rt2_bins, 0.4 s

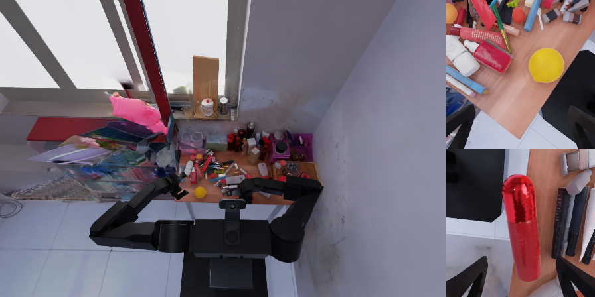R 300 -90 85, 0 5 -100, 99 14 0, 70. L 340 263 135, 33 -47 -82, -82 -58 0, 98. Camera -155 45 1352, 53 -1 -85, 2 -100 2

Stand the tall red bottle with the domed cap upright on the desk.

0 127 130 121 121 128 147 76 128 128 128 128 128 128 3
